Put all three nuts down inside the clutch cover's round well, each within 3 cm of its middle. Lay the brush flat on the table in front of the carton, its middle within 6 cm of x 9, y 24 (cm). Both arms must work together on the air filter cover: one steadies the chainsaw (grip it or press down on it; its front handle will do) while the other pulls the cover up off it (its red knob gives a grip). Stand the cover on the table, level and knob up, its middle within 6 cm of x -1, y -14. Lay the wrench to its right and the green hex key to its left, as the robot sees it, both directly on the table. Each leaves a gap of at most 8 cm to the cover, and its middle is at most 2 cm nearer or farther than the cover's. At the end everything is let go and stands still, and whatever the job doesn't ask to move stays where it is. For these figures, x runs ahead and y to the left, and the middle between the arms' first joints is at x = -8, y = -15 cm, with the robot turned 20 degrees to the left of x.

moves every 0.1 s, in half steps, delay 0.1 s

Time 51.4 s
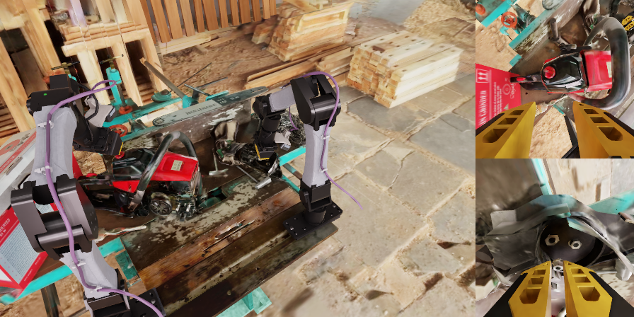C541 R520700479484599502526506404012 L410636415511586550598499480047

R519512487500500490490
R519512487500500490490
R519512487500500490490
R519512487500500490490
R520512485500500490490
R520512485500500490490
R517506488499500492490
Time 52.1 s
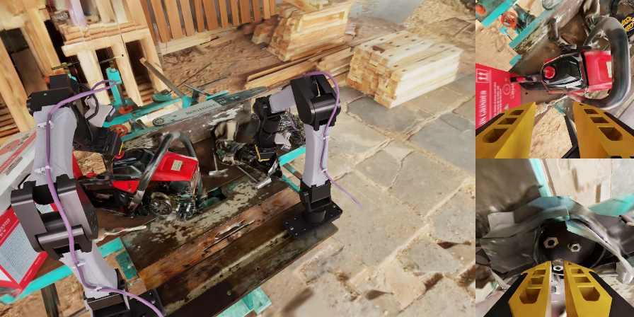C541 R521702478485599502526506404012 L410636415511586550598499480047

R514502493501500493490
R512502492501500493490
R512502492501500493490
R511502493501500493490
R511502493501500493490
R511502493499500494490
R511502493
R514502493
R511502493
R512502492
R512502495
R511502493
R512502492
R512502495
R514502493499500494490
R512502492
R511502493499500494514
R511502493499500494508
R511502493499500494506
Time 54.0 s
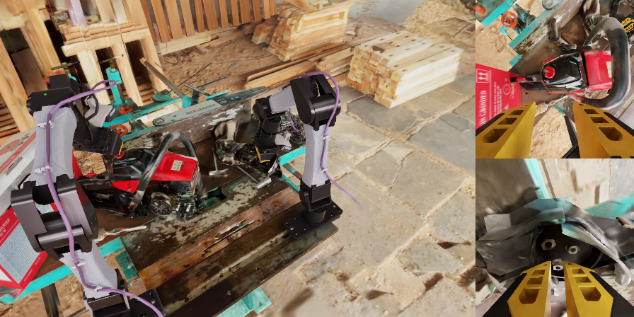C541 R521702478486599502526505404017 L410636415511586550598499480047

R511502493
R511502493
R511502493
R511502493
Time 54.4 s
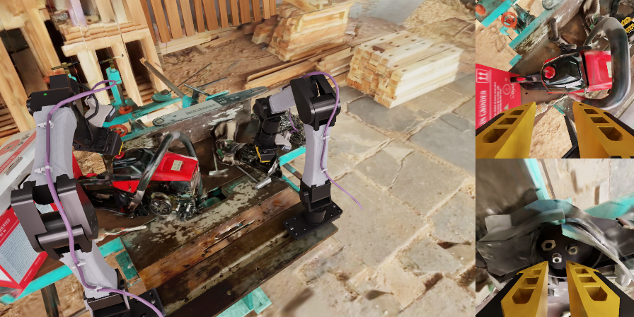C541 R522702478486599502526505404020 L410636415511586550598499480047

R509476492
R506448492
R500418490501498498500
R495390493506496502500
